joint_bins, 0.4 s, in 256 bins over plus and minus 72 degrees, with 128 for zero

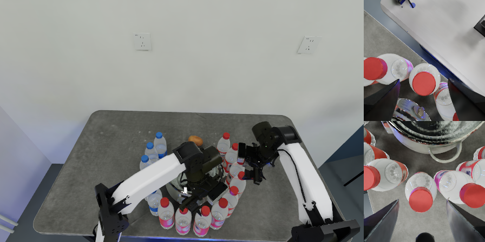R joints 14 94 106 -94 -12 -65, 289 -202 245, 4 25 -97, 98 -20 -1, 53. L joints -57 111 122 -94 23 79, 148 -47 246, -30 -30 -91, -68 73 -2, 55. Camera -89 26 890, 70 3 -71, 6 -100 1

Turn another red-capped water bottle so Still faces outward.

129 125 115 139 127 131 123 129 133 125 128 132 144 122
